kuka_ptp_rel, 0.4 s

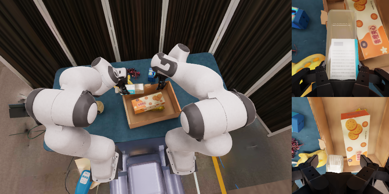R joints 6 -17 2 -150 32 130 28, 398 -126 230, -2 39 -92, -100 -5 0, 85. L joints -15 -4 -1 -149 -43 142 63, 410 66 162, -3 -43 -90, -100 0 3, 49. Camera -185 -22 1155, 46 -3 -88, -8 -100 -1

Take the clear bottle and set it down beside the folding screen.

R: PTP_REL {A1 -0.14, A2 0.02, A3 0.15, A4 0.08, A5 -0.15, A6 0.02, A7 0.05}
L: PTP_REL {A1 -4.72, A2 3.85, A3 -5.76, A4 3.61, A5 -2.01, A6 5.15, A7 -9.18}
L: GRIP(9.4)
